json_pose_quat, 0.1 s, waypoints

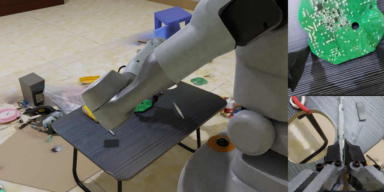R 549 -238 9, 41 53 -74, 79 -61 0, 8. L 454 35 5, 33 -10 -94, -28 -96 1, 90. Camera -274 767 658, 61 -62 -50, -71 -70 0
{"right": {"position": [0.549, -0.238, 0.009], "rotation": [0.158, -0.837, -0.413, -0.321], "gripper": 0.008}, "left": {"position": [0.454, 0.035, 0.005], "rotation": [0.028, 0.975, -0.138, 0.174], "gripper": 0.090}}

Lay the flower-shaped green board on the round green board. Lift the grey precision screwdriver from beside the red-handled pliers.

{"right": {"position": [0.549, -0.238, 0.012], "rotation": [0.160, -0.837, -0.412, -0.322], "gripper": 0.000}, "left": {"position": [0.455, 0.036, 0.006], "rotation": [0.025, 0.975, -0.135, 0.176], "gripper": 0.050}}
